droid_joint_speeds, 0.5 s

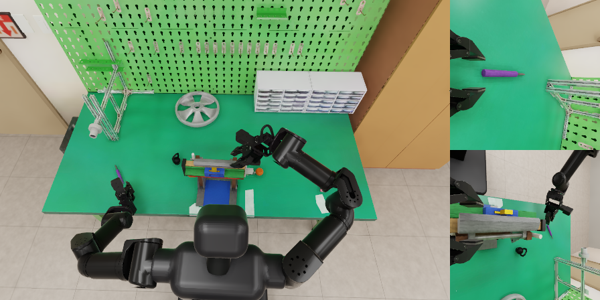R joints -87 -46 77 -104 -58 47 48, 480 -38 361, 3 70 -71, 100 -3 2, 52. L joints -3 63 -42 -83 85 -14 36, 479 565 40, 73 46 -50, 54 -84 1, 44. Camera -151 -29 1428, 54 2 -84, 4 -100 0

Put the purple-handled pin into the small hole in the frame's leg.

[0.00, 0.00, 0.00, 0.00, 0.00, 0.00, 0.00, 0.51, -0.34, -0.32, -0.06, 0.65, -0.15, 0.14, -0.35, 0.64]
